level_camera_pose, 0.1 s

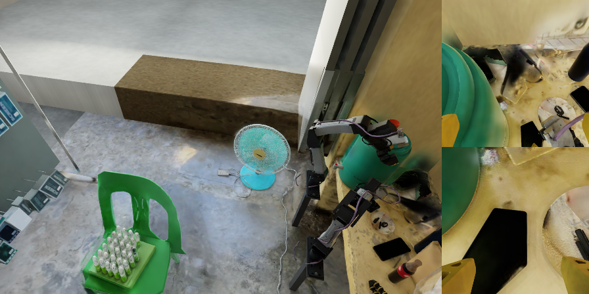R 821 1238 749, 58 77 27, 34 8 -94, 67. L 835 924 821, 81 56 -17, -22 2 -98, 94. Camera 1328, 0 73 69, 100 0 0
R705809437558577527534508406067 L709731455581556483478502402094

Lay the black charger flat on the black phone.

R701808442563577509504509400086
